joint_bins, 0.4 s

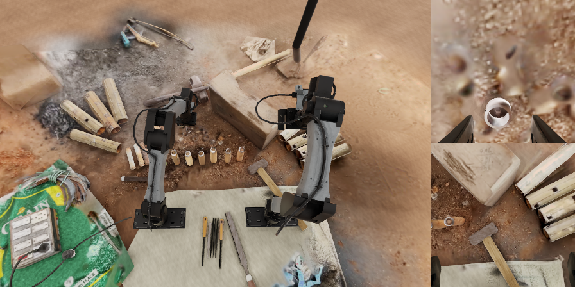R joints -14 76 98 -85 -5 -11, 268 -280 403, 45 -2 -89, -3 -100 0, 98. L joints -11 141 104 -43 -1 -4, 492 138 50, 18 -2 -98, -11 -99 0, 43. Camera -158 -1 1064, 46 0 -89, -2 -100 0

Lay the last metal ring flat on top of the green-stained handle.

128 128 128 128 128 128 255 127 135 127 136 127 127 110
